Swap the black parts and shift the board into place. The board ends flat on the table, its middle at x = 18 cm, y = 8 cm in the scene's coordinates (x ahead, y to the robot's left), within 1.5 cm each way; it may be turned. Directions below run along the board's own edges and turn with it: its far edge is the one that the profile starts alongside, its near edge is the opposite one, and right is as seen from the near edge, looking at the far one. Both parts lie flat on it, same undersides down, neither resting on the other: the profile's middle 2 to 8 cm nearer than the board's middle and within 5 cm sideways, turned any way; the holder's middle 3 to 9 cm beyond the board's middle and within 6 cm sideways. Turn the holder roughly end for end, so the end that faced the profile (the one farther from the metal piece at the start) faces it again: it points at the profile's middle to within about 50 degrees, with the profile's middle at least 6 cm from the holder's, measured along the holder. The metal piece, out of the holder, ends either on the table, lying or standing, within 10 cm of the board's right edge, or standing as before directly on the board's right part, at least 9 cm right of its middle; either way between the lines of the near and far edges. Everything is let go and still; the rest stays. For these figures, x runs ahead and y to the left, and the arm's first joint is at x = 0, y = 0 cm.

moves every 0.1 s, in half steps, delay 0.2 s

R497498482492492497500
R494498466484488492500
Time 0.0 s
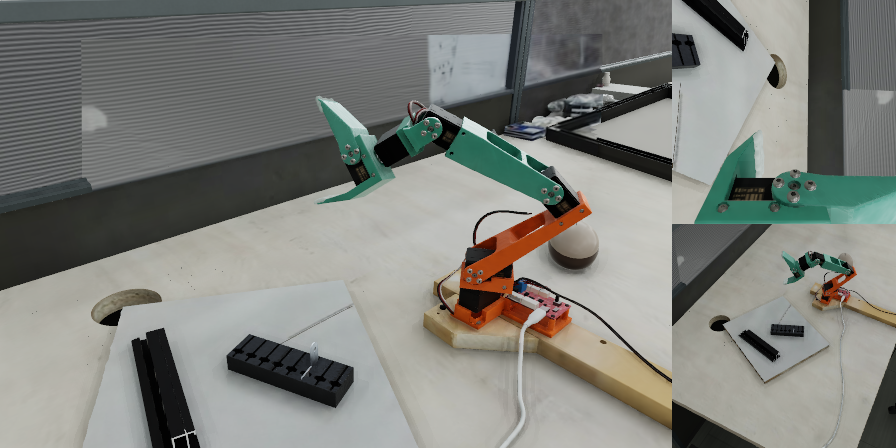C524 R494541376420556523542579455085

R488498434472474494500
R479504407465464495500
R474502394462464492500
R471498388461468490500
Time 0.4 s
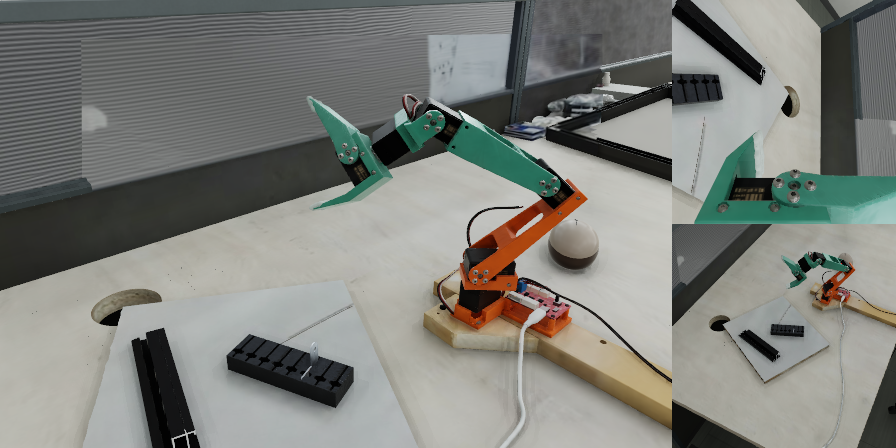C524 R492540364419559502551572453085

R471512387462476486500
R473530388465484478500
R476550389470490474500
R474560390472496473500
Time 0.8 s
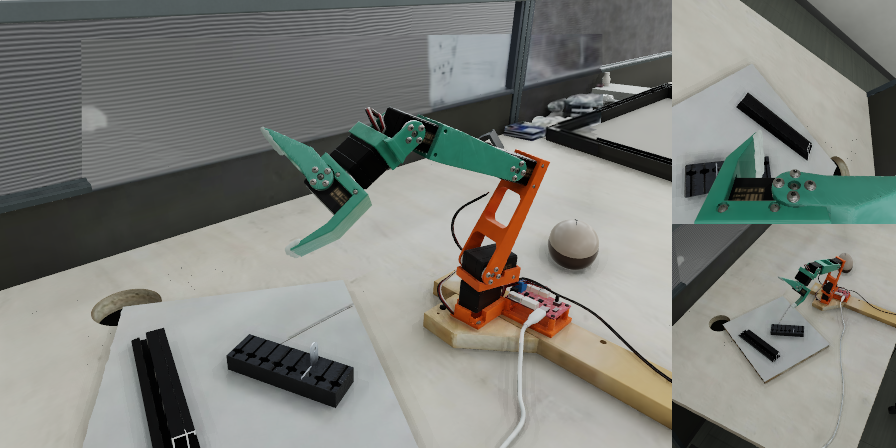C524 R487541340429562467569551448085

R476570395476502469500
R480568404482506471500
R489544446491504482500
R490542465487504495500
